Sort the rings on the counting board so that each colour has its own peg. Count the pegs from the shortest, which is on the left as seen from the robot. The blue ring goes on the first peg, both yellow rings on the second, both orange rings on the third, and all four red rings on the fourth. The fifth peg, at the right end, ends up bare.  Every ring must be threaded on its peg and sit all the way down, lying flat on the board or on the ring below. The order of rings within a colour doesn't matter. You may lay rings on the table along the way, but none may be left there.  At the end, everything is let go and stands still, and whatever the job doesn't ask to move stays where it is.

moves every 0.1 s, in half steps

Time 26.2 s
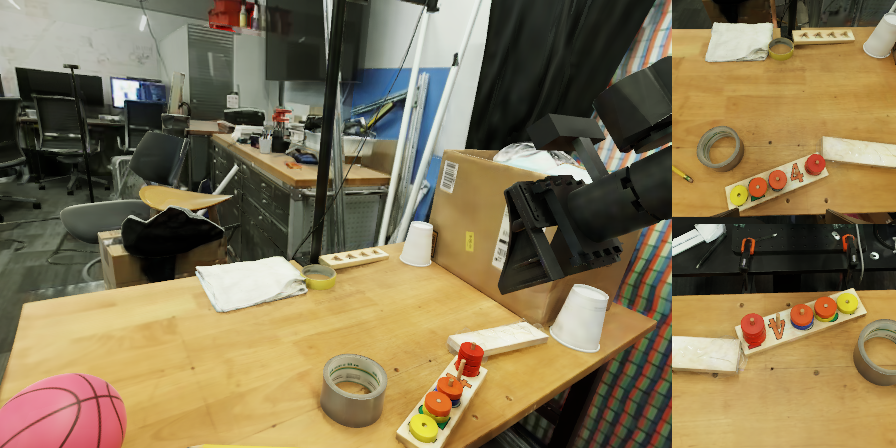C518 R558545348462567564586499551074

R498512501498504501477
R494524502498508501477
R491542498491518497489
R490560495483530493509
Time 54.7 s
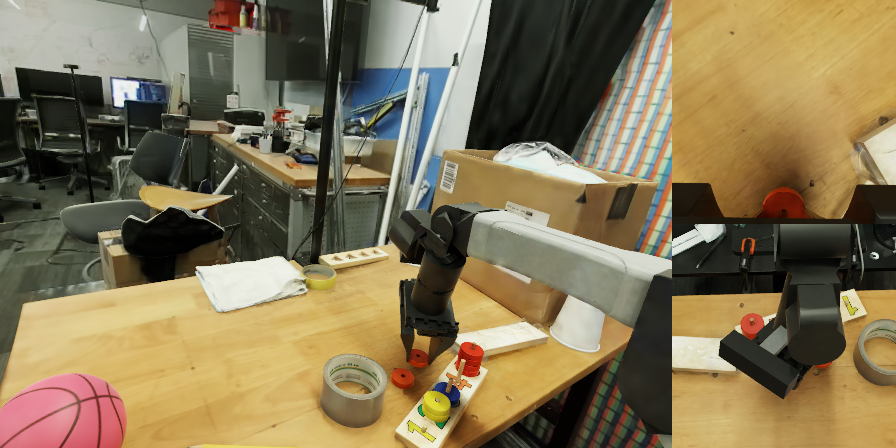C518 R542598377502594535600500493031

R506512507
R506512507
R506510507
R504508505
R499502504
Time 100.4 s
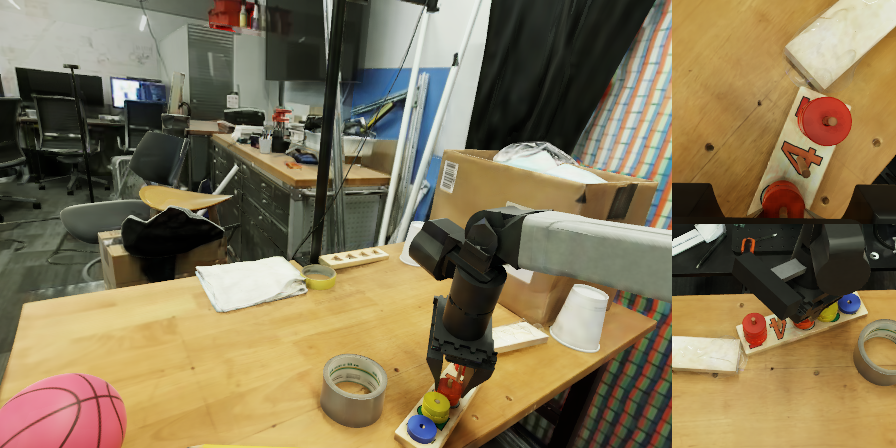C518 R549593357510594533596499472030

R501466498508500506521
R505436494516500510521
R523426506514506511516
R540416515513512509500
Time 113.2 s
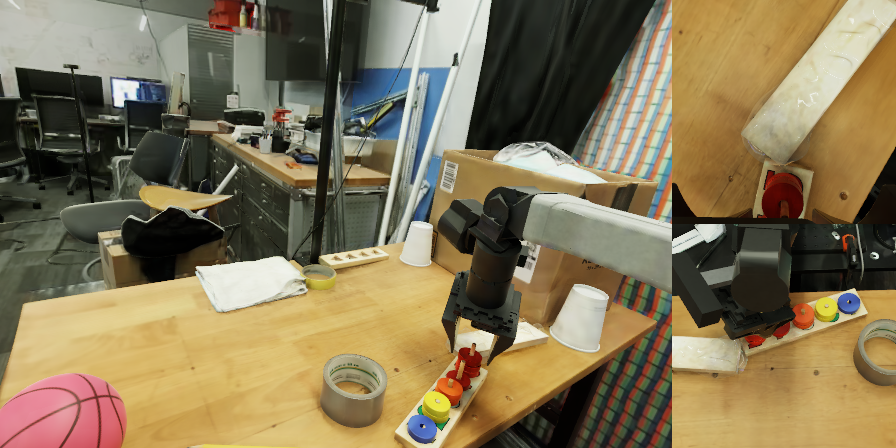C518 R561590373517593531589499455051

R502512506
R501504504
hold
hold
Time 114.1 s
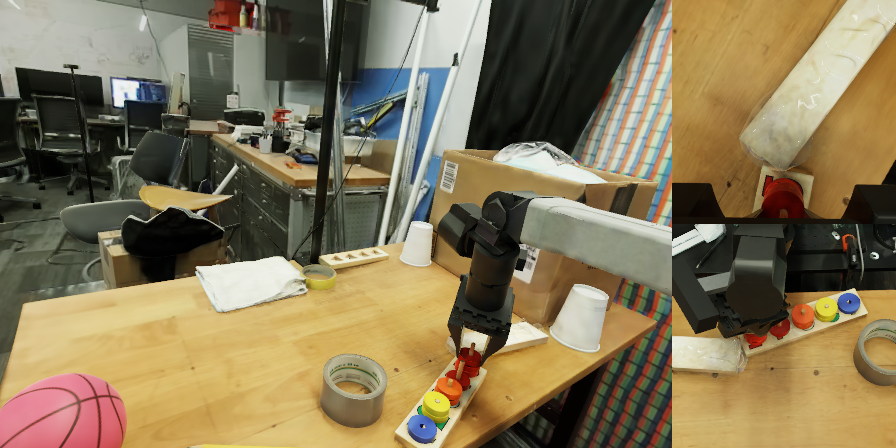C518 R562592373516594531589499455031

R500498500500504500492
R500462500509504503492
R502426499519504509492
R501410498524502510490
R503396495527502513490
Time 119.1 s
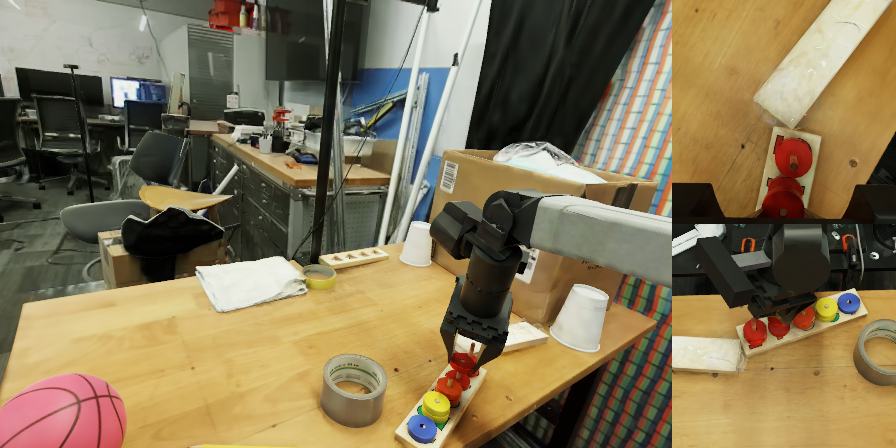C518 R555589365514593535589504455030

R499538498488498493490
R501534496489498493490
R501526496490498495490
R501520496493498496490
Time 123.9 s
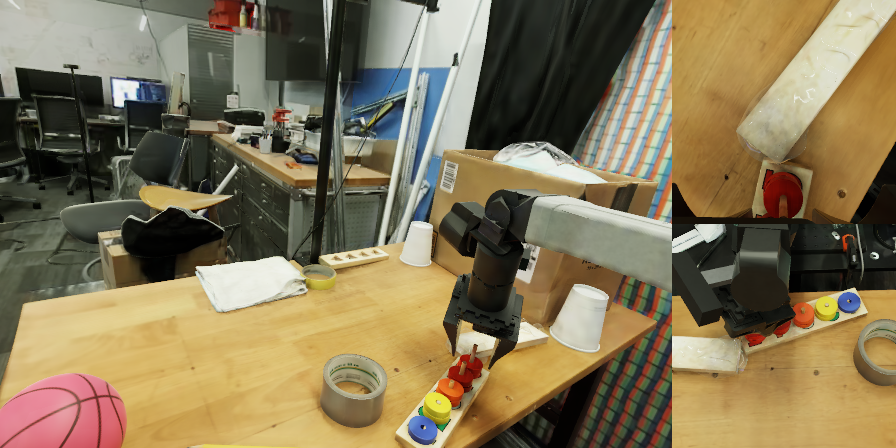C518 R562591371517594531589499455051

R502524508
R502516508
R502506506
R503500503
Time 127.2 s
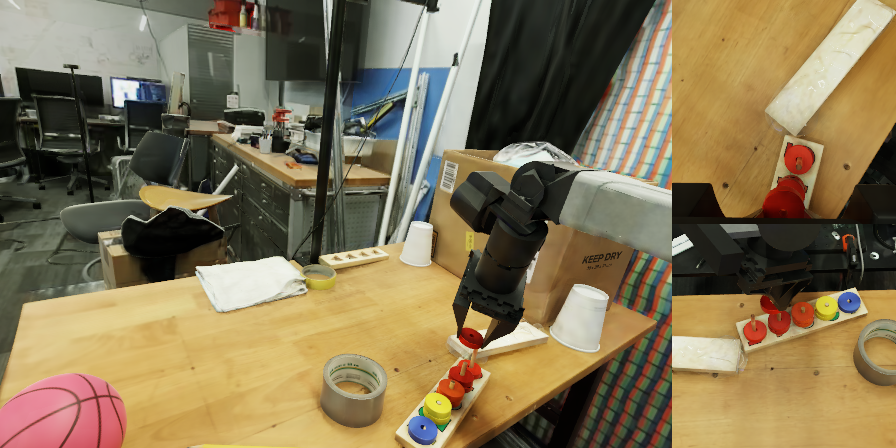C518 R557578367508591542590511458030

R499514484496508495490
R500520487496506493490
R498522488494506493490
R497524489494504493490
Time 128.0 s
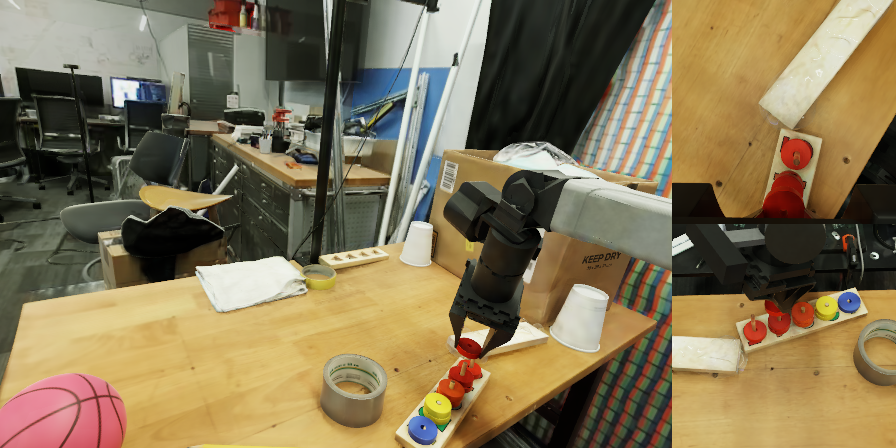C518 R556582365510592538589508456030

R498524492493504492490
R500516494496504493490
R500514494496504495490
R499512496498504494490
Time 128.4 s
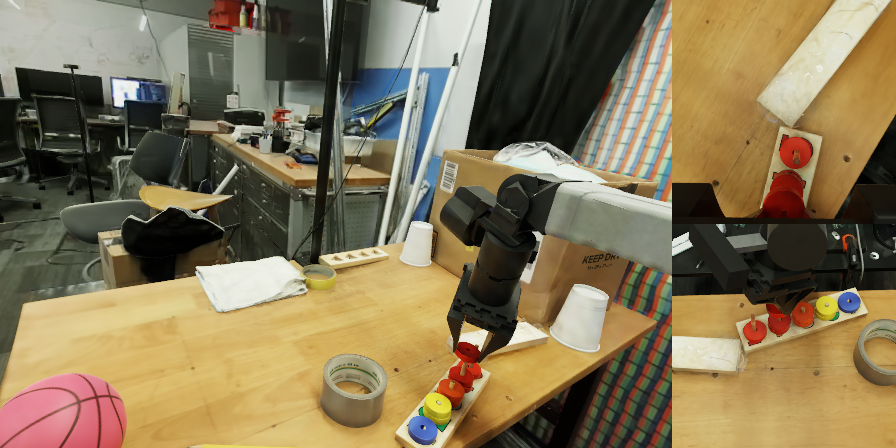C518 R556583365511592537589507455030

R499512496498504494490
R499512496498502494490
R501510496
R501504498
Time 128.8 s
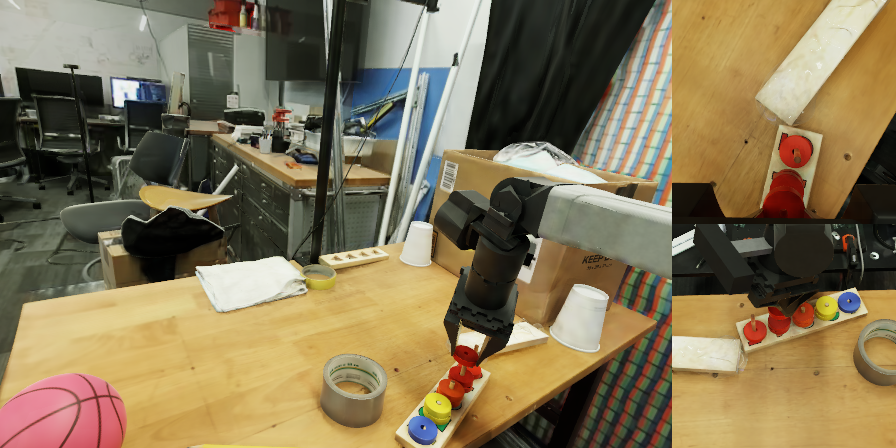C518 R555584364513592536589505454030

hold
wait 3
R501502498498496499490
R501502498497490497490
R502512499494490495490
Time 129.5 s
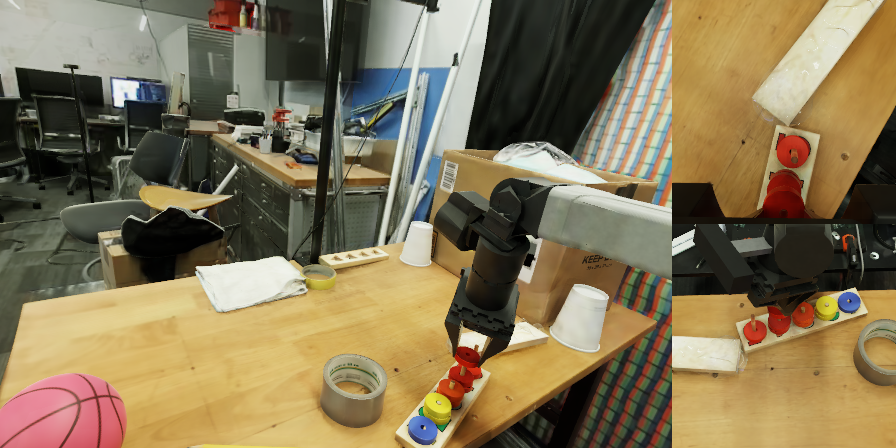C518 R556585364514592535589504454030

R500520500494492493490
R499526502492494494490
R499524502494494495490
R499520502494494495490
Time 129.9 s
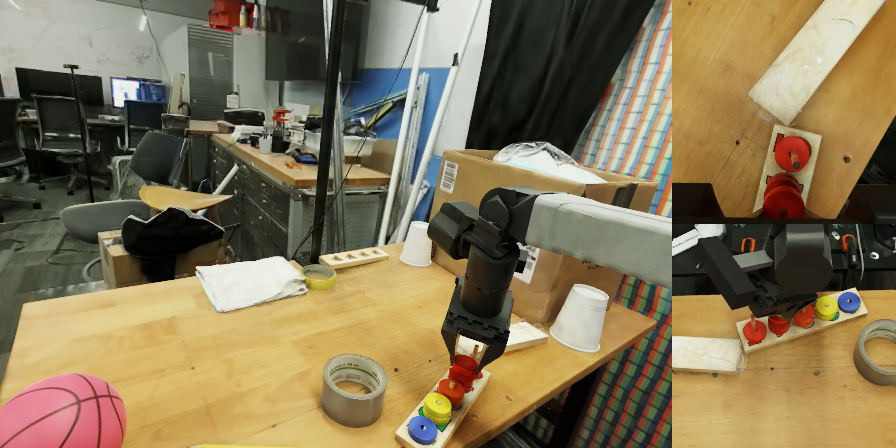C518 R556589364516593532589500455030

R499516502495494497490
R497516503495494497490
R497514503497496497490
R497508503
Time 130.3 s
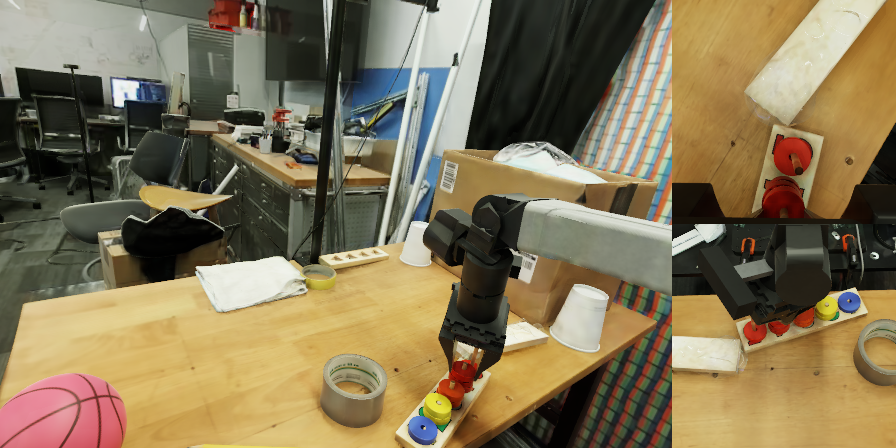C518 R556591364517594530590498456030

R499502502
hold
hold
hold
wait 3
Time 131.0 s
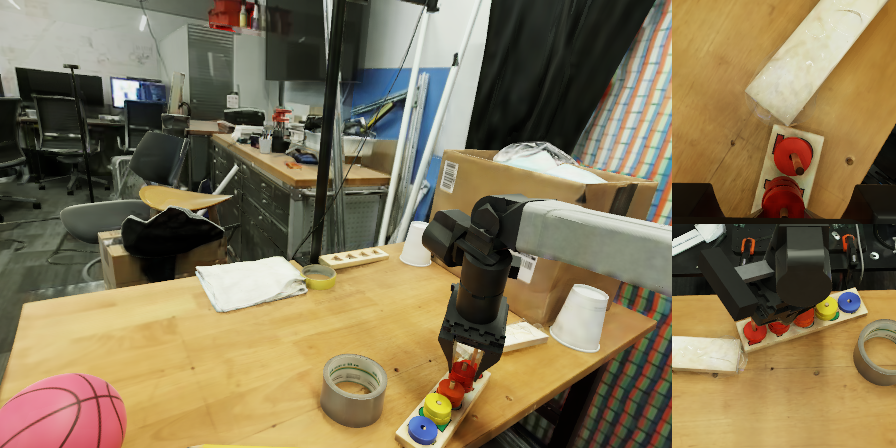C518 R556592364518594530590497456030

hold
hold
R497500503
R497500503
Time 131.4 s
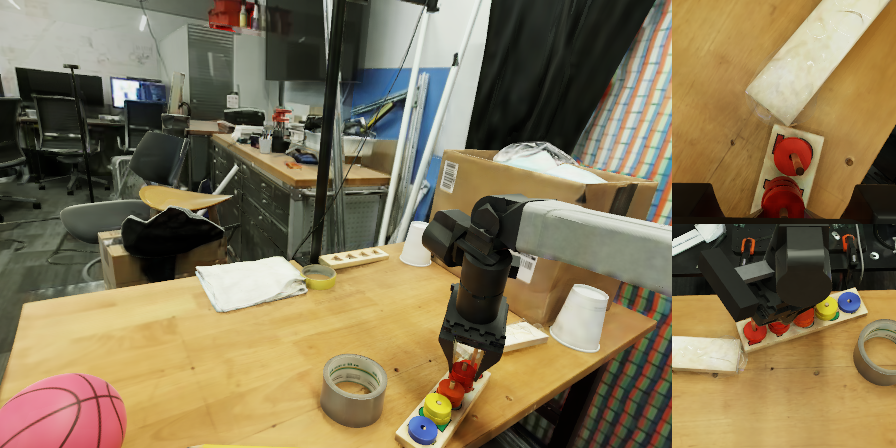C518 R556592364518594530590497457030

R497500503
R500464500509500508521
R501428498517500514521
R511426501515502514516
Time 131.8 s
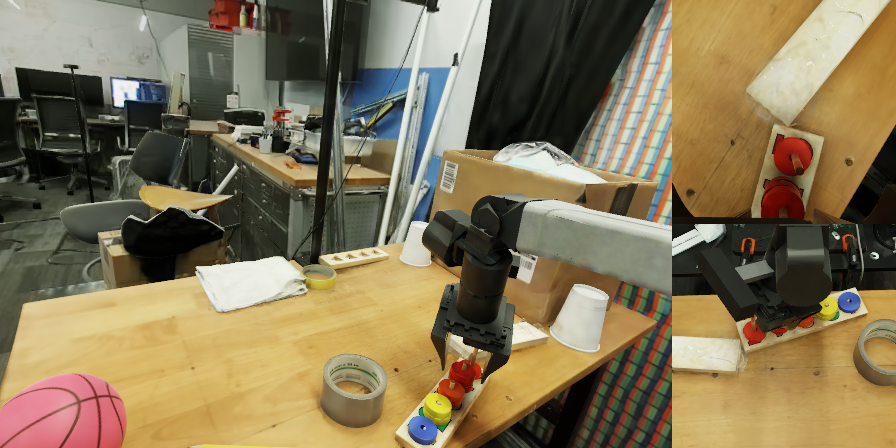C518 R556591364517594530590497457052

R519424507512506513500
R526442525506512513500
R536460543502520514500
R536494543497520511500
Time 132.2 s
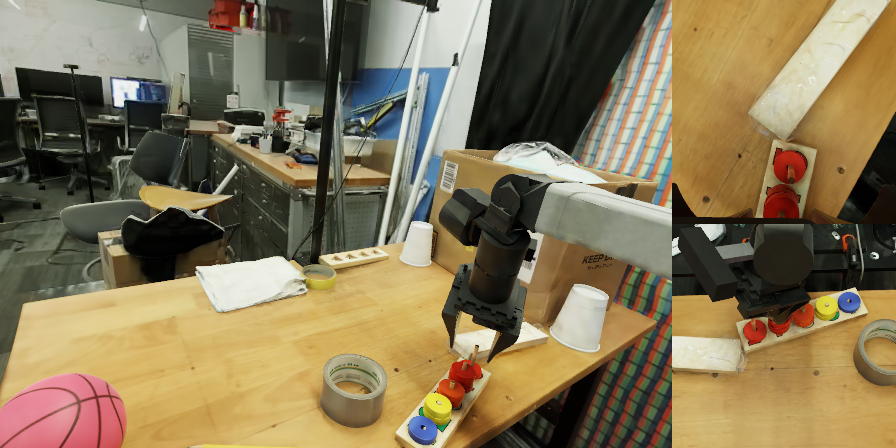C518 R560584369515593534588503452051

R528528531490516507500
R513540515487510504500
R500534506489506505500
R494522502493504506500
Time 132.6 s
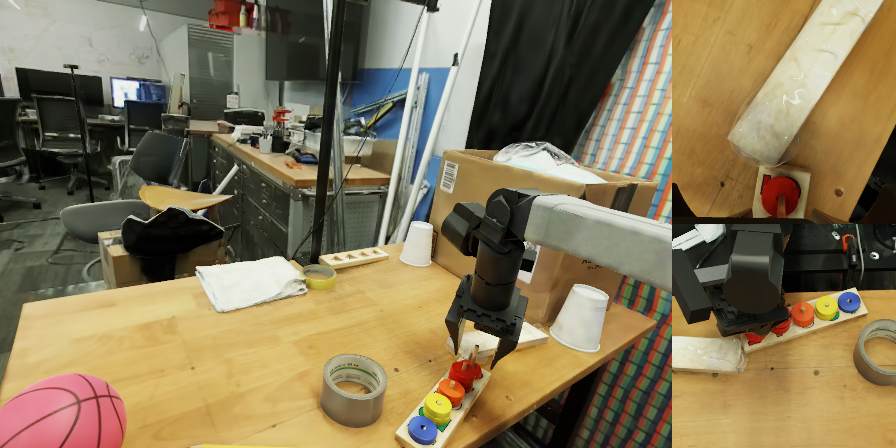C518 R563591372518594528586499449051

R496516501498504507500
R496518501498504507500
R497518503498504507500
R493512506500504508500
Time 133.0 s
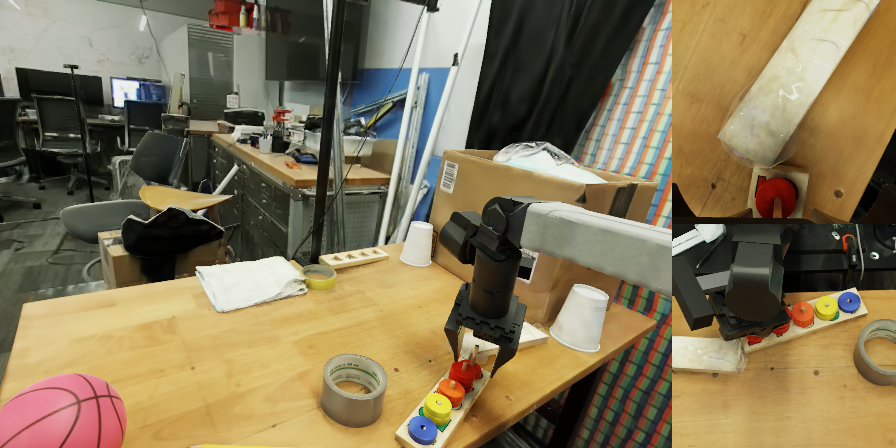C518 R563594371519595526586497449051

R492514509500504506500
R494518508497504505500
R494514508498504507500
R494510508500504506500
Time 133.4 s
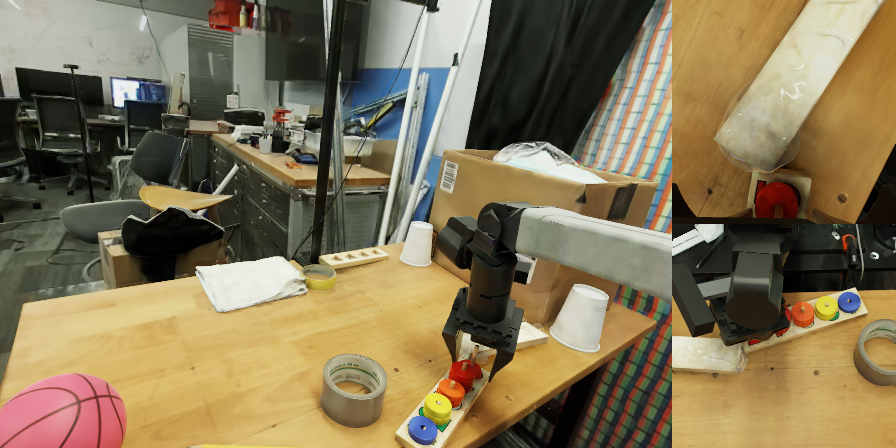C518 R563596371519595524586495449051

R494502508500504508500
R496500507502504508500
R495500506502504508500
R495500506502506508500
R497498505502504506500
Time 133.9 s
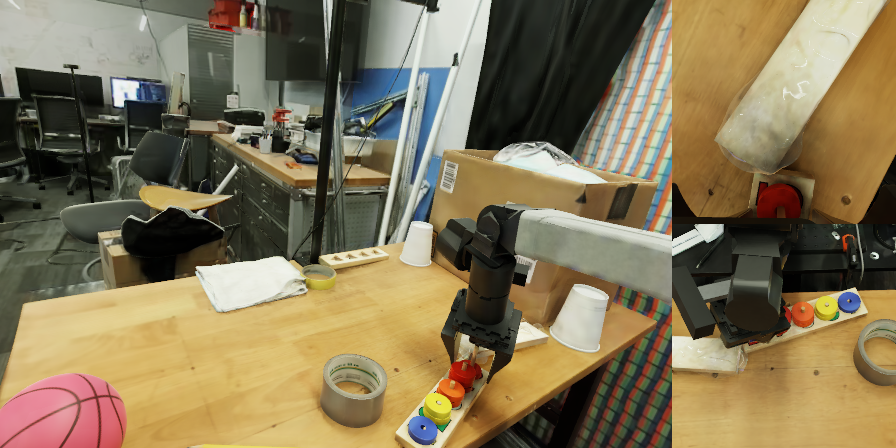C518 R563597371518595524586496449051

R497494505502504506500
R497494505
R499494502
R498494501
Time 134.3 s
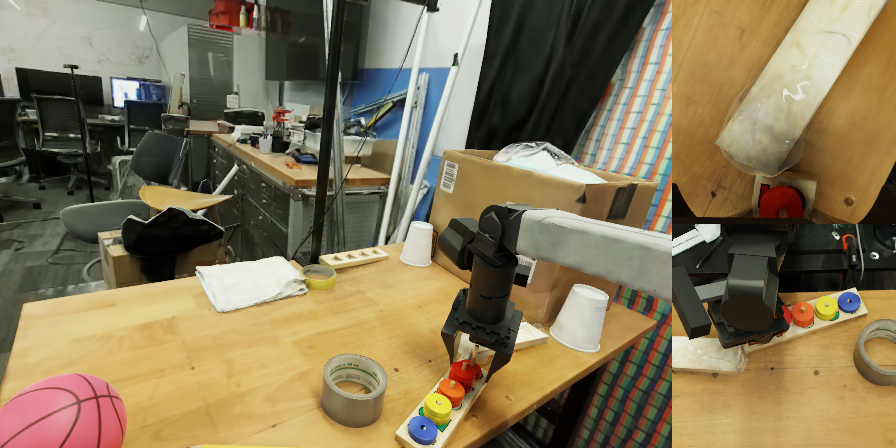C518 R562597372517596524585498448051

R500496500
R500496500
R500496500
R500496500
R500496500
R500496500
R500496500
R500496500
R500496500
R498496501500504500471
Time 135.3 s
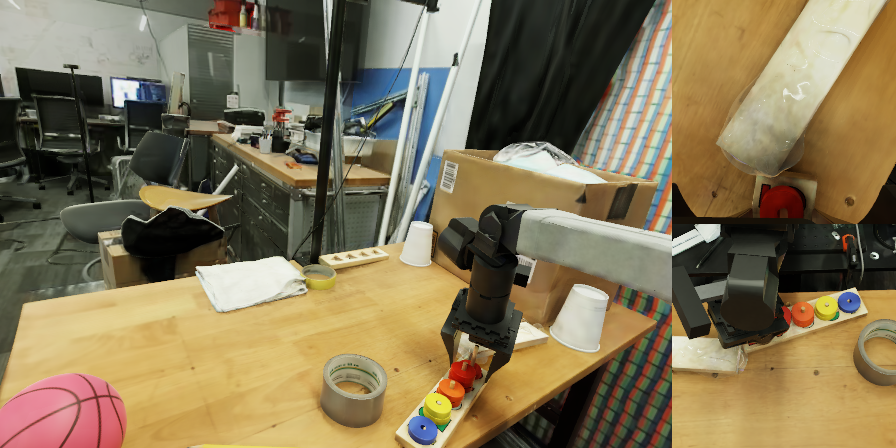C518 R562597372517596524585498447044

R498498501501508502471
R498498501501506502484
R498498501500504500491
R498464501509502503491
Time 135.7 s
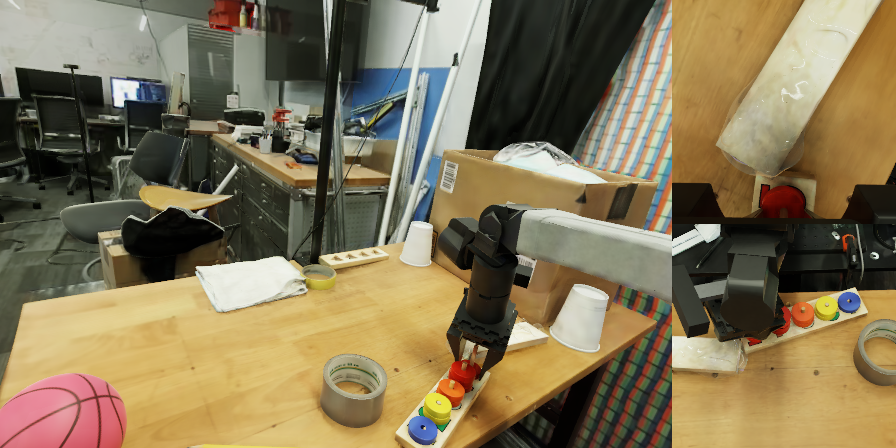C518 R562597372517596524584499445031

R498430501519502507491
R501418498521502508490
R504410493521500508490
R505416490516500506490
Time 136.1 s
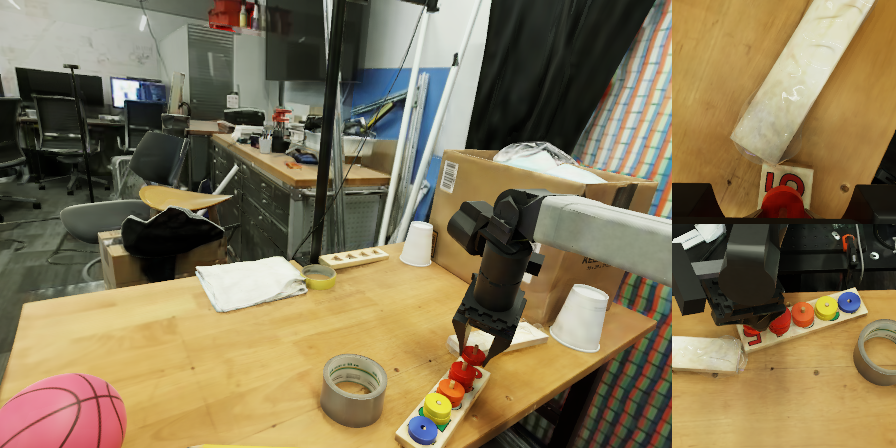C518 R562589372513594531583506445031

R505432490509500502490
R504440493506500500490
R506442492504500501490
R505446490506500500490
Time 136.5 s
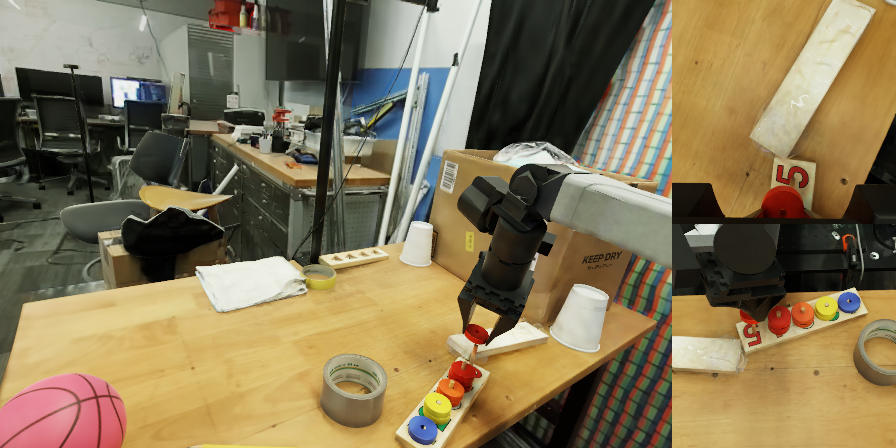C518 R562581373511593536583512445031

R507448489509500502490
R504460480
R500462473
R491470463502498499490
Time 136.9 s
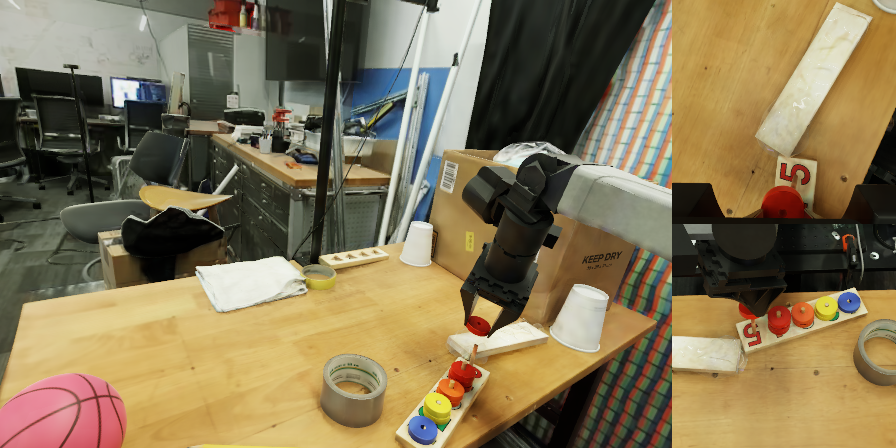C518 R561577373510592538582514445031

R484480455498496499490
R476496449494496495490
R478514446487496491490
R490520453487498491490
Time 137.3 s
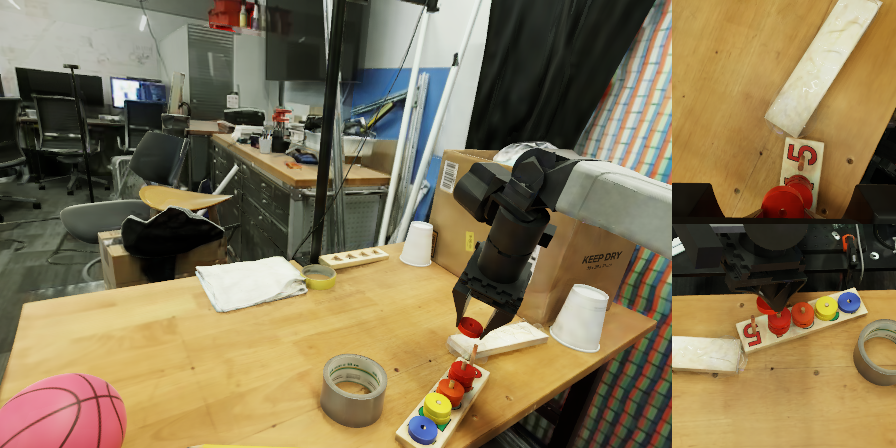C518 R556576368508592538584515448031

R500528465486500489490
R506534473486500488490
R508534479486500488490
R507536481486500488490
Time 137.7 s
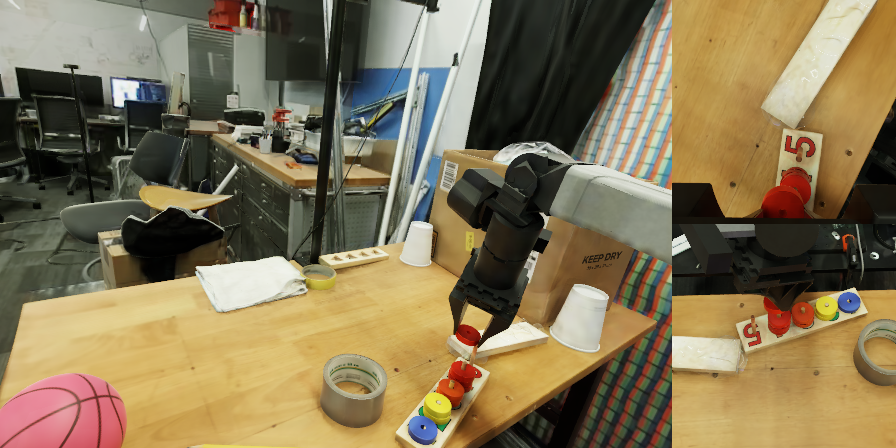C518 R555577366508593536584513447031

R507542481483500486490
R504546480483500486490
R504550480483498484490
R502552480483498484490
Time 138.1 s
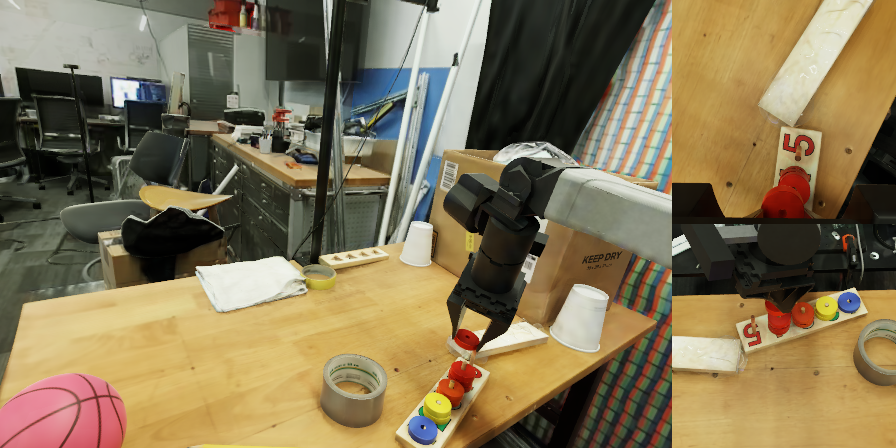C518 R555579366509594534584511447031

R505546482483498486490
R508542485486500488490
R510536484486500488490
R510532484488500489490
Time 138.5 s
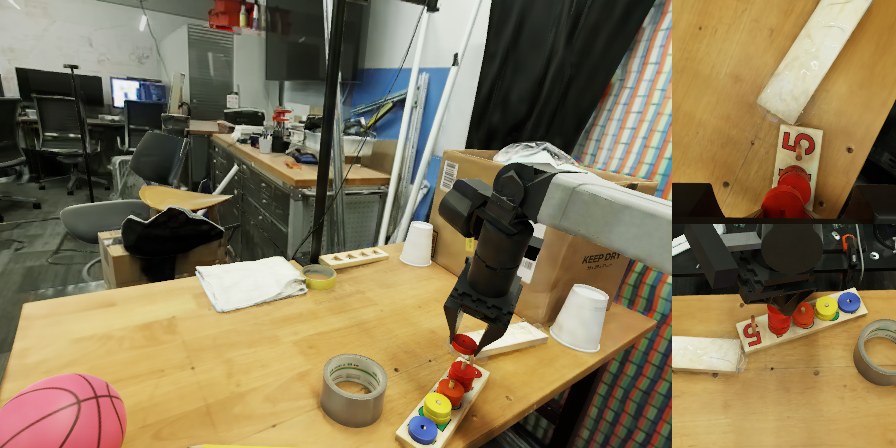C518 R554581366510594533584509447031

R510530484488500489490
R510530484488500489490
R509526487488500489490
R505520490493500492490
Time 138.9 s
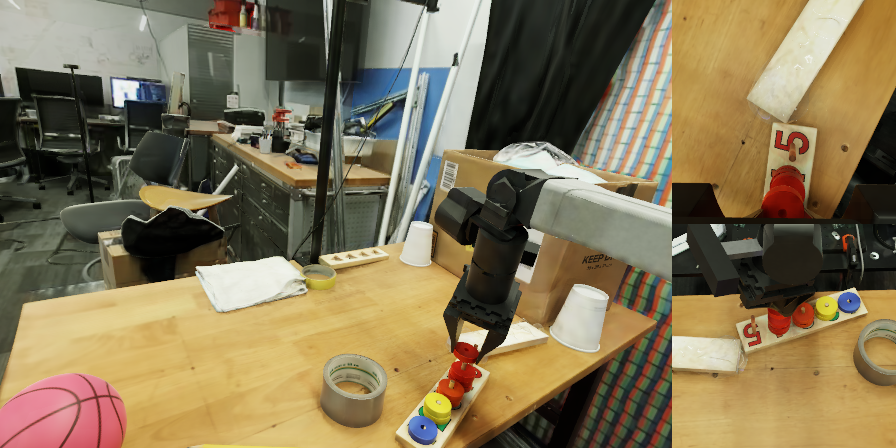C518 R555584364514595528584504446030

R503508495
hold
R501494502
R501494502
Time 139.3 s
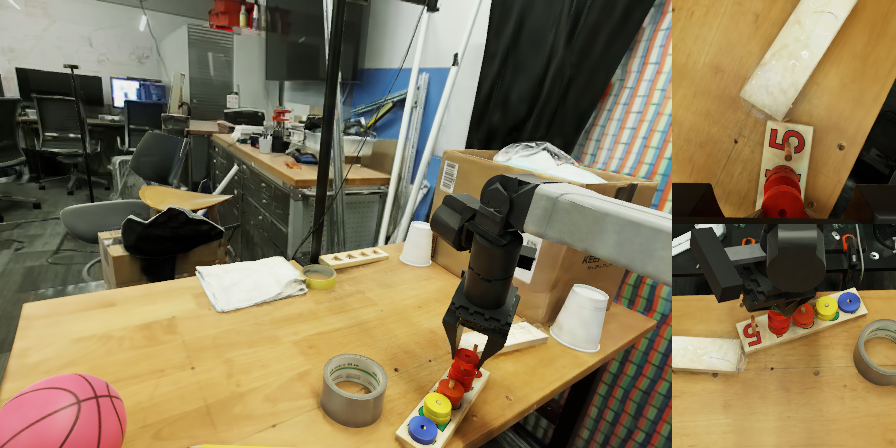C518 R556586363516595527585501447030

R499494502
R499494502
R499494502
R499494502
R499494502
R499494502
R499494502
R499494502501502504490
R498496501501504504490
R498502501
R496508501498502501490
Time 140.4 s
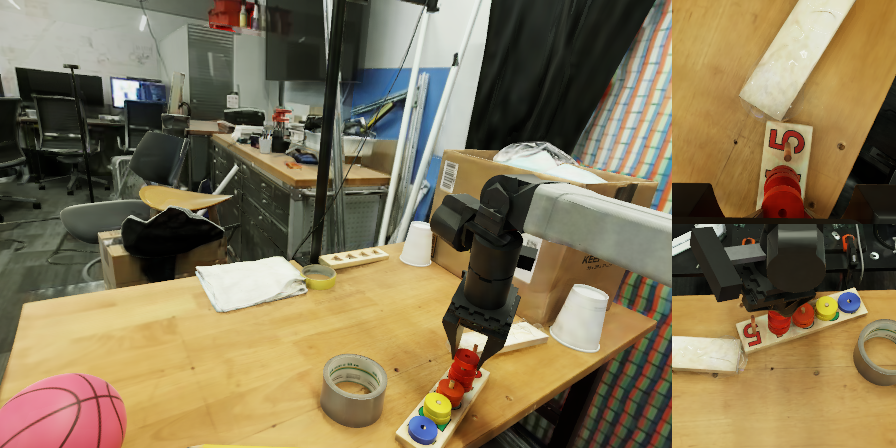C518 R556586364516595527584501446030

R496512501
R495516504496502499490
R495520506
R497520505
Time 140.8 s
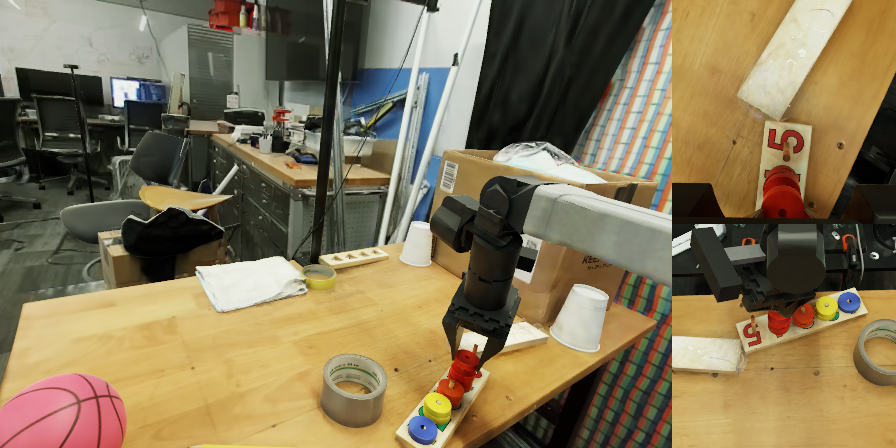C518 R556586363516595526583501445030

R497520505
R497520505
R495520504
R495520504
R495518504
R497514503
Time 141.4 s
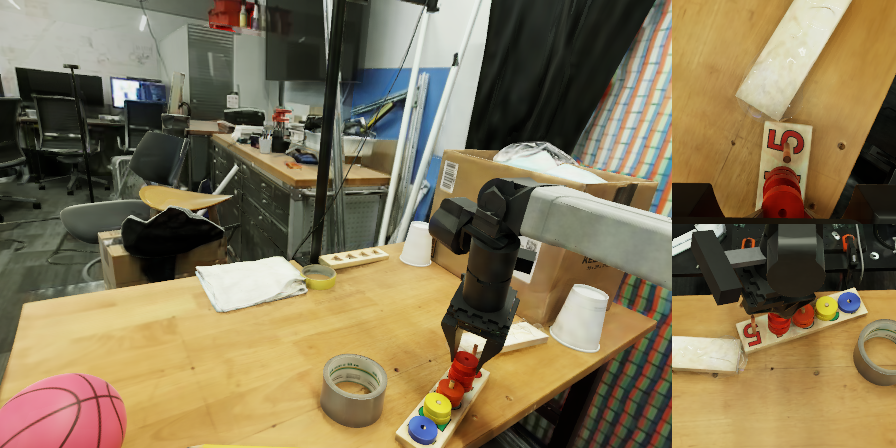C518 R556587363517595526583500445030

R497512503
R497512503
R497512503
R497512503
R497512503
R497512503
R497510503
R496512501
R496512501
R496512501
R501470496508498506490
R504430493518498511490
R506422492520496511490
R508414493522494512490
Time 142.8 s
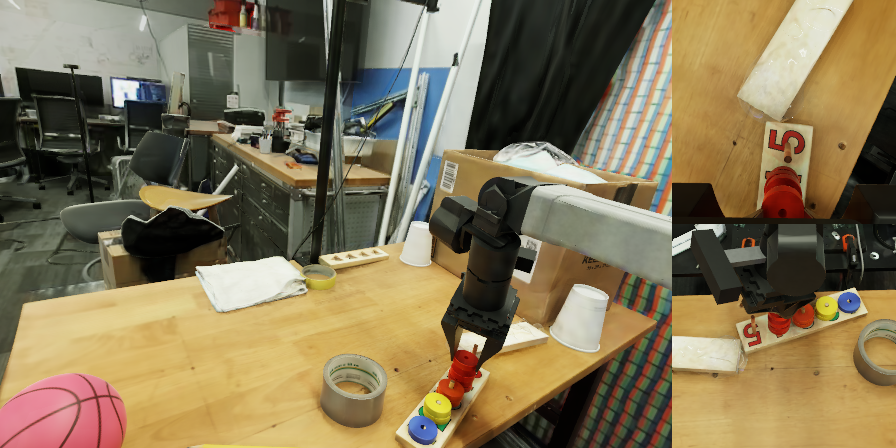C518 R556586364516595527583502445030

R508424493520494511490
R507438496515494508490
R503460497510494505490
R502472499507494504490
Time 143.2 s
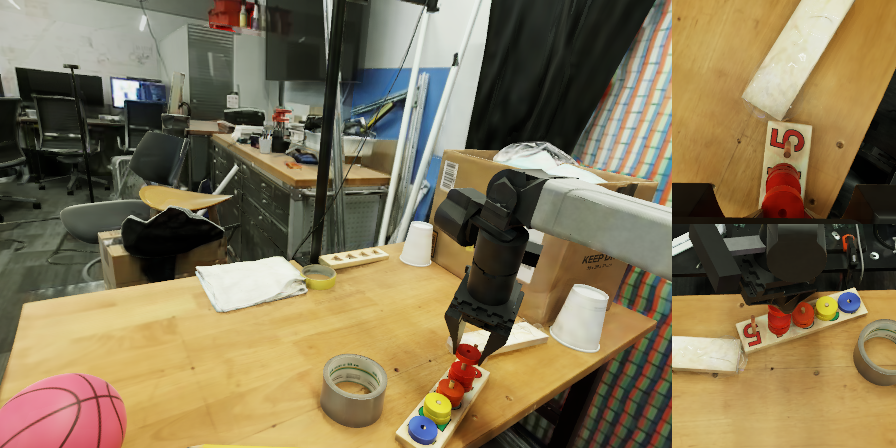C518 R556583363515595529583504445030

R502480499505494503490
R500484500502494501490
R500490500
R501496502500494500490
R501498502
R501498502500494500490
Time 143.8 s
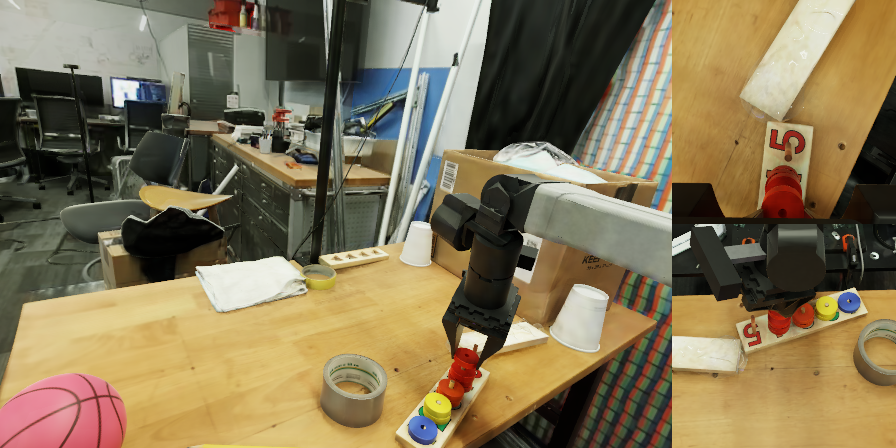C518 R555586364516595527584502445030

R501492502
R502488499
R502482499502496501490
R502478499505496503490
